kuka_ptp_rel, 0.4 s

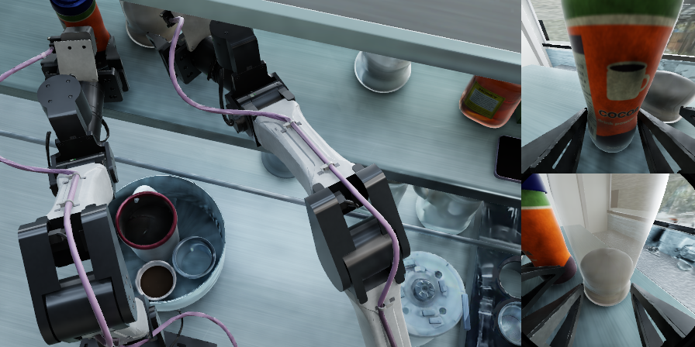R joints 42 129 103 12 -16 -5, 461 276 45, 51 83 -23, 86 -52 2, 62. L joints 30 84 37 39 12 1, 399 386 39, 95 29 -13, 30 -95 2, 65. Camera -106 -15 881, 39 10 -92, 24 -97 0

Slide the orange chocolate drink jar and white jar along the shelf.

R: PTP_REL {A1 1.27, A2 3.05, A3 5.21, A4 -2.19, A5 1.53, A6 0.20}
R: GRIP(61.7)
L: PTP_REL {A1 1.68, A2 1.50, A3 1.30, A4 0.18, A5 0.17, A6 -0.13}
L: GRIP(54.2)
